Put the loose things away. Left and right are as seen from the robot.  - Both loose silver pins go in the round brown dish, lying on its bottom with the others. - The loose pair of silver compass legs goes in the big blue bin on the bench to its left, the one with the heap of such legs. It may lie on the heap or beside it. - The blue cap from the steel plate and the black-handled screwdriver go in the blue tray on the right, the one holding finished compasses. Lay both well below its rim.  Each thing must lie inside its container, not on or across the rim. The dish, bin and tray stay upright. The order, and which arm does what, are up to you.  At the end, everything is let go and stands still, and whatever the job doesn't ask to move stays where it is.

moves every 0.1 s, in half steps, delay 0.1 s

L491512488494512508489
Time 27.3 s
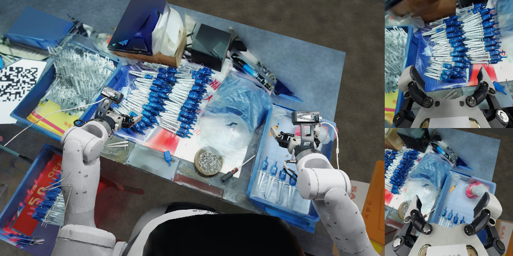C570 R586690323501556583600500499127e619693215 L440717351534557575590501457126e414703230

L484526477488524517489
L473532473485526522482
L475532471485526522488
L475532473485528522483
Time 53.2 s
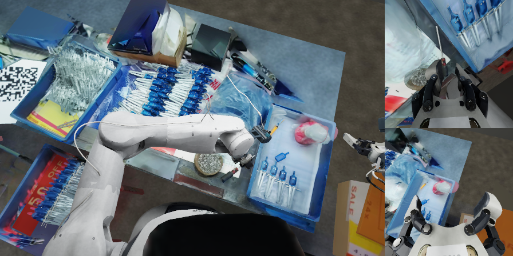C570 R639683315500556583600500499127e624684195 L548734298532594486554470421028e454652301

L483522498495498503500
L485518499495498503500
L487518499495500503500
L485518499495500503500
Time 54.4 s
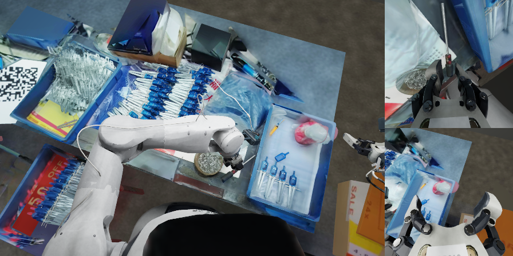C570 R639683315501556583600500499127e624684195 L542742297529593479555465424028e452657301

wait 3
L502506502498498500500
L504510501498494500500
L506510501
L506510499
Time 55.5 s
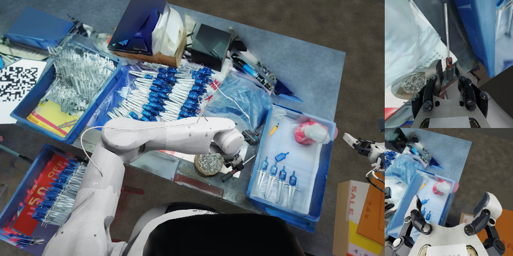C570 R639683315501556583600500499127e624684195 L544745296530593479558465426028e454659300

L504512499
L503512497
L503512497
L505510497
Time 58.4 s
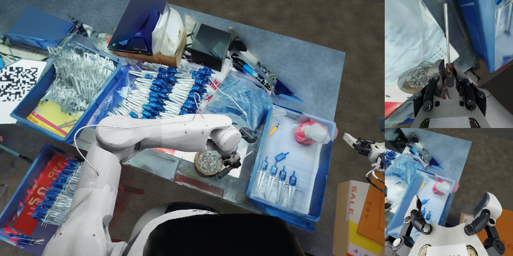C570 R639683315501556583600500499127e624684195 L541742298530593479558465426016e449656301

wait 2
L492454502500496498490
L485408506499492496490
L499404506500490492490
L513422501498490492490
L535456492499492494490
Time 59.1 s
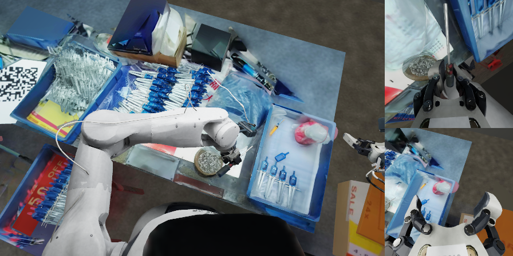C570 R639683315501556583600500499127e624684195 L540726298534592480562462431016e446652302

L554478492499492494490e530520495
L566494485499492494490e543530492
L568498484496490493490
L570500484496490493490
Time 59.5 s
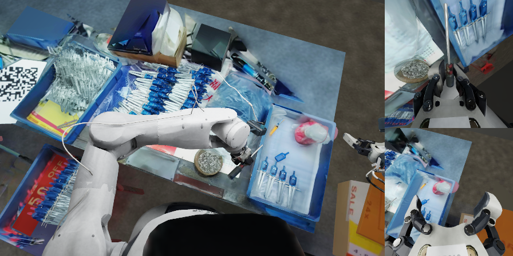C570 R639683315501556583600500499127e624684195 L552723296539590481564459436016e452654301

L569500486497488495490
L569500486499490494490
L569498486499490494490
L564506485497490495490
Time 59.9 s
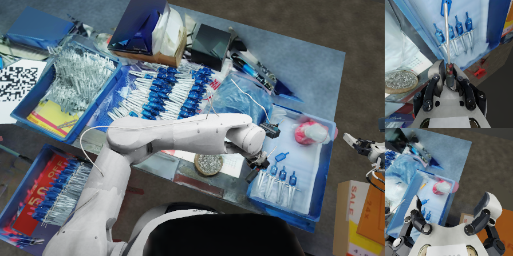C570 R639683315501556583600500499127e624684195 L566723293544588483568456441016e462658299

L562512486497490495490
L555526489497490495490
L551536488497490495490
L545546490497488495490e536544467
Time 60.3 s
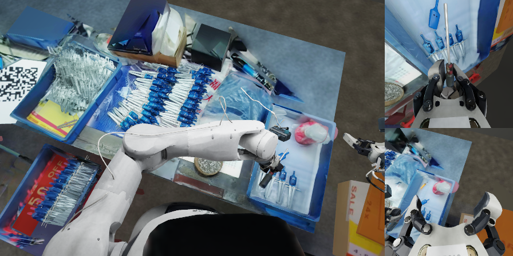C570 R639683315501556583600500499127e624684195 L577728291548586485570452447016e470663294

L545552490497490495490e535544465
L540550487495490495490
L533542490497492497490
L525534494500494498490
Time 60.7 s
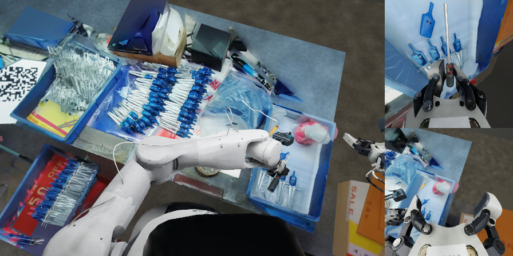C570 R639683315501556583600500499127e624684195 L586737289552584487571448453016e476669289

L514520497
L511516495500496498490
L516518496
L515518494500498498490
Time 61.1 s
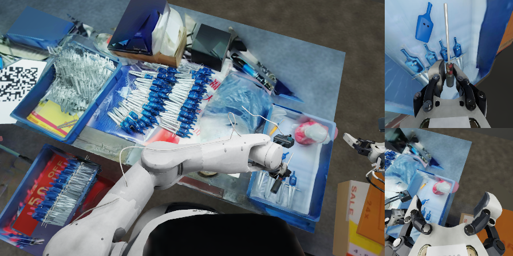C570 R639683315501556583600500499127e624684195 L589741289554584488572447455016e479671286

L512514497
L508514498500498500490
L510512498500496498490
L510512498
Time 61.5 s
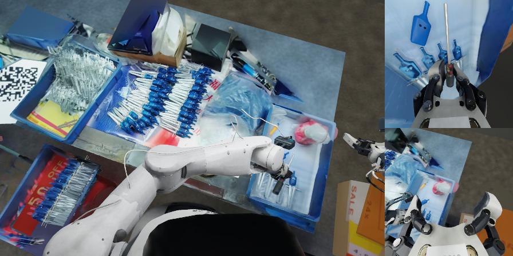C570 R639683315501556583600500499127e624684195 L591743288554583489573447456016e482672284

L509512496
L508508498500500500514
L504504499500500500511
L500502500500500500508
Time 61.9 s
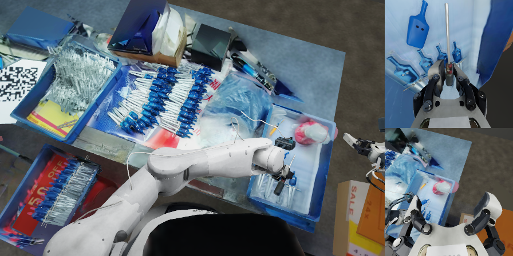C570 R639683315501556583600500499127e624684195 L592744288555583489573446457025e483673282

hold
hold
hold
hold
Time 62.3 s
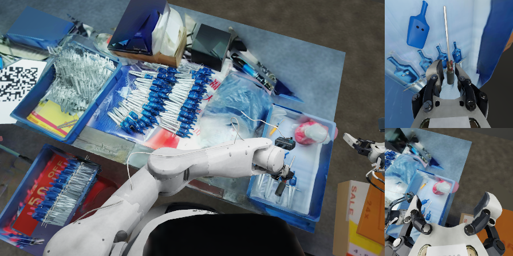C570 R639683315501556583600500499127e624684195 L592745288555583489573446457026e481672284

L484476502
L469450507
L460420511501502504500
L459404509500504508500
L455412510502506508500
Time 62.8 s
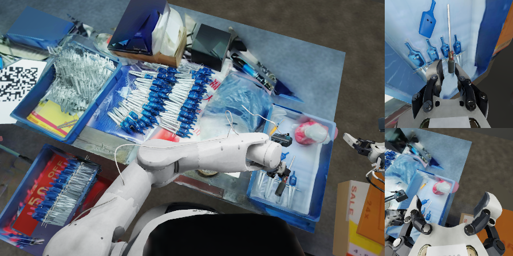C570 R639683315501556583600500499127e624684195 L583732289551585488575449457026e474668290

L450430514502506510500
L442462515501506512492
L440482516501506512492
L432500516501504512490
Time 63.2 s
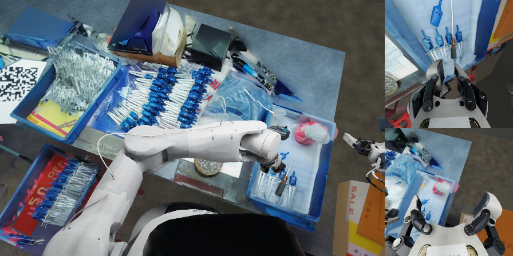C570 R639683315501556583600500499127e624684195 L571723291543589486577455454019e467661296

L434506515501506512494
L433510513501506514500
L434512515501506514500
L433516513501506512500
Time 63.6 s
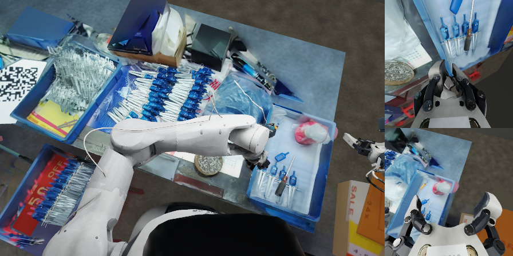C570 R639683315501556583600500499127e624684195 L557725294534593484578463450014e460658299

L434518515501504512500
L433518513501504512500
L436516515501506512500
L435518513501506514500
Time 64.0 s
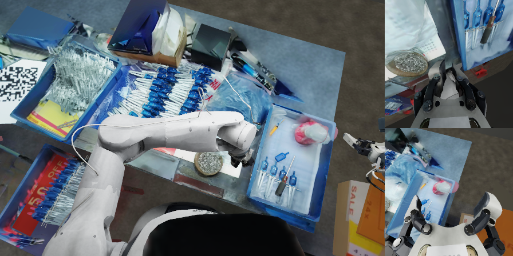C570 R639683315501556583600500499127e624684195 L544728297525595483579469448014e452655301

L434518515501506514500
L433518513501506512500
L434516515501504512500
L433516513501504514500
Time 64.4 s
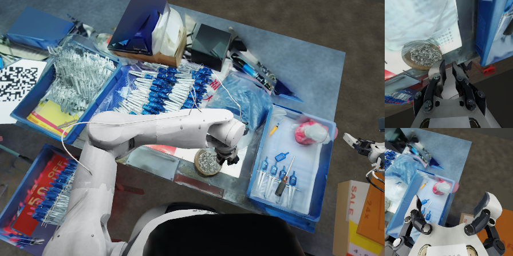C570 R639683315501556583600500499127e624684195 L530732299516597482580477445014e446653302

L433518513501506514500
L433518513499506513500
L434518515499506513500
L434516515501504514500
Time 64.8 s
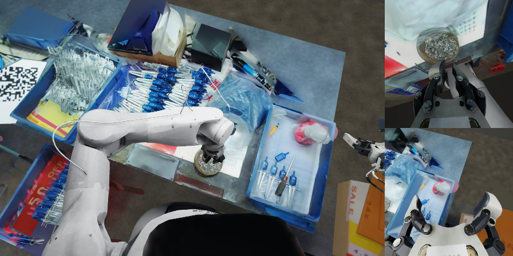C570 R639683315501556583600500499127e624684195 L516735302506598481579484441014e441650302

L433516513501504514500
L433518513501506512500
L433518513501506512500e482474502
L461510507500502508500e495474503
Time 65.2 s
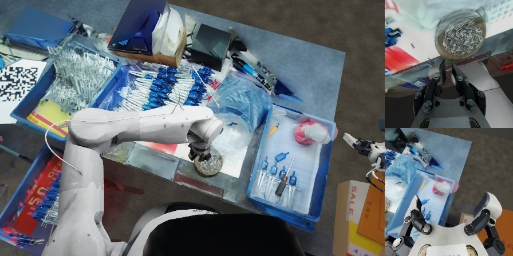C570 R639683315501556583600500499127e624684195 L502739304496598481578491438014e437648302

L466508512502502508500
L461510511502504508500
L459512509500504508500
L477506505
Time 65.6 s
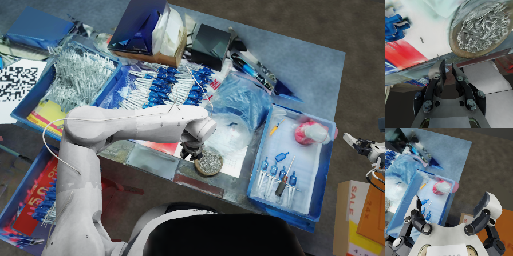C570 R639683315501556583600500499127e624684195 L495741305491598481577495436014e435645302

L485510506501500504500e507484503
L485514506501500504500e511484502
L483514508501502506500
L487510505
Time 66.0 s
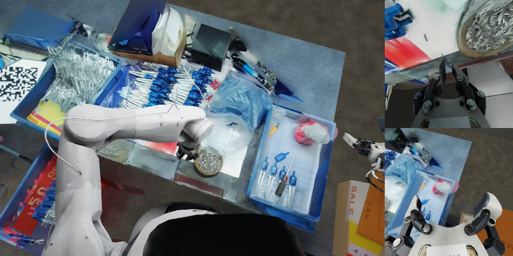C570 R639683315501556583600500499127e624684195 L492743306488597481577497436014e436643303

L491510504501502504500
L491510504
L490510502
L490510502500502502500e509490502
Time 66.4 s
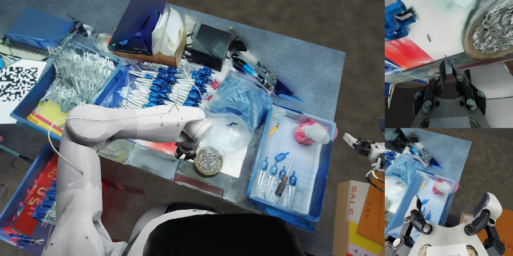C570 R639683315501556583600500499127e624684195 L490745306486597481576499435014e436643303

L493508504e513486501
L497502505
L499500504
hold
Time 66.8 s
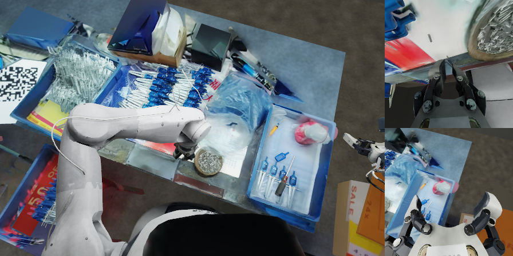C570 R639683315501556583600500499127e624684195 L489746307485597481576499435014e437642303

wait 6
L503504503
L503508505
L502508502500502500500
L500510502
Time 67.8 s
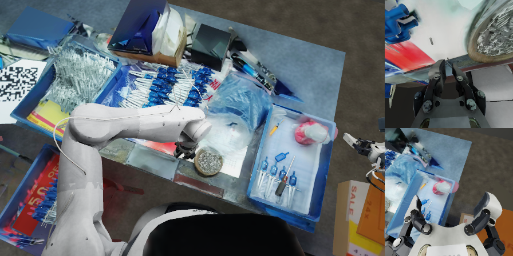C570 R639683315501556583600500499127e624684195 L489747308485597482575499434014e438642303

L503512503500504502500
L501510504
L502510500
L500512502
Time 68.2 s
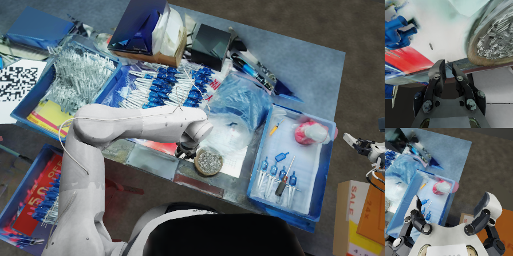C570 R639683315501556583600500499127e624684195 L490748309484597483574500433014e440643303

L500510500e511496502
L498508500e508494500
L497504503
L498506502
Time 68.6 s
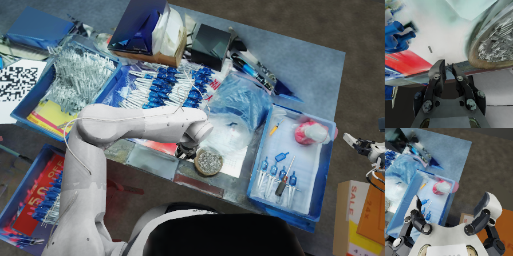C570 R639683315501556583600500499127e624684195 L490750309484597482574500433014e441643303

L500506500
L500508498
L500508498
L500500500
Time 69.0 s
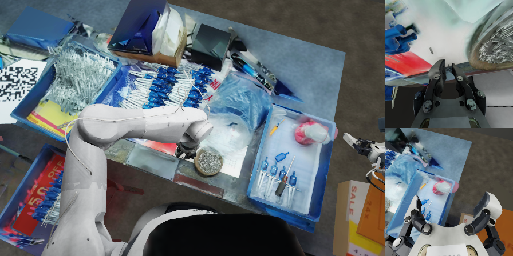C570 R639683315501556583600500499127e624684195 L490750309484597482574500433013e442643303

hold
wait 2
L500500500500500500487
L500500500500500500487
L500500500500500500495
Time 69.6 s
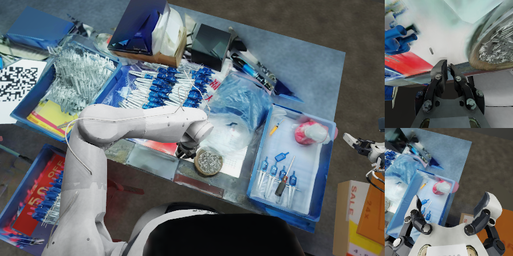C570 R639683315501556583600500499127e624684195 L490750309484597482574500433002e442643303

hold
L525474502
L548448505
L541460507
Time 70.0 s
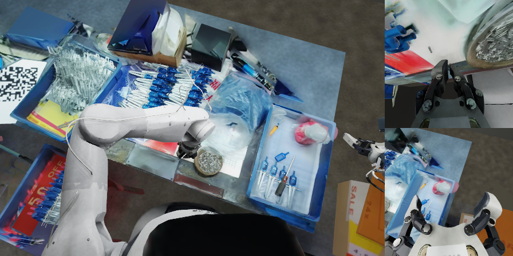C570 R639683315501556583600500499127e624684195 L494746309484597482574500433002e443642303

L516486507
hold
hold
hold
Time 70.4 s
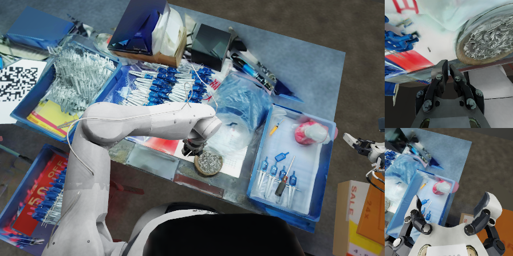C570 R639683315501556583600500499127e624684195 L496744310484597483574500433002e446641303

hold
L523488495507498494499
L549478491513498487499
L558492487517500484499
L547512489515498484499
L536520486511500487499
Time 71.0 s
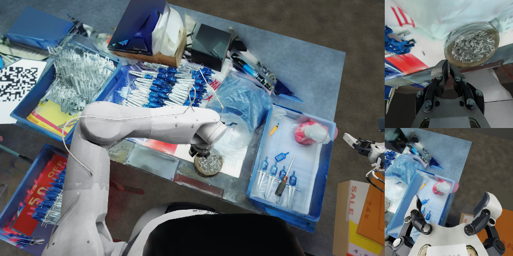C570 R639683315501556583600500499127e624684195 L507744309494600494576500435002e446640303

L518510490505500495499
L515508493505500495499
L518510496506498492499
L517512492505500493499
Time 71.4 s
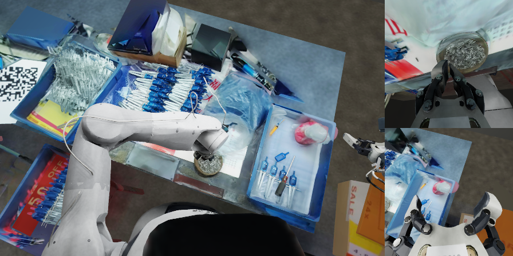C570 R639683315501556583600500499127e624684195 L511746308499600498576500435002e446643303

L514508497505500495499
L514506497505500497499
L513506495505500497499
L513508495505500495499
